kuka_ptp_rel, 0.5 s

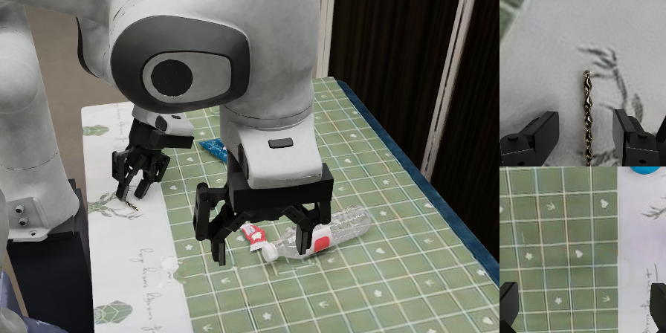R joints -1 -40 -1 -153 0 112 44, 329 -259 307, -1 1 -100, -100 1 1, 85. L joints 10 -1 -2 -174 -21 145 40, 179 250 25, -38 -25 -89, -75 -48 46, 38. Camera 214 -730 775, 17 79 -59, 98 -21 0

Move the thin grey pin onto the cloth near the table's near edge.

L: PTP_REL {A1 1.94, A2 -5.06, A3 0.04, A4 8.70, A5 4.44, A6 -13.55, A7 -3.45}
L: GRIP(84.7)
